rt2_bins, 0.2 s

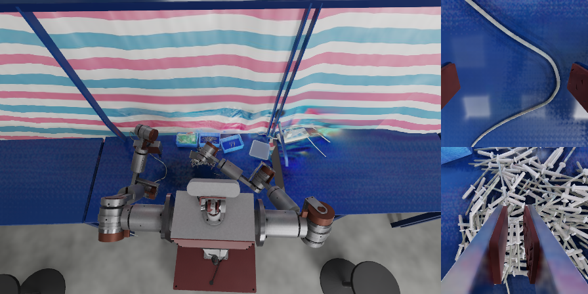R 504 118 40, 47 10 -88, -15 -97 -20, 11. L 460 422 107, -2 0 -100, -1 -100 0, 84. Camera -176 -26 1421, 48 1 -88, 4 -100 1

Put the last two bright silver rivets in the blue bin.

0 127 129 126 128 128 128 225 128 128 128 128 128 128 0
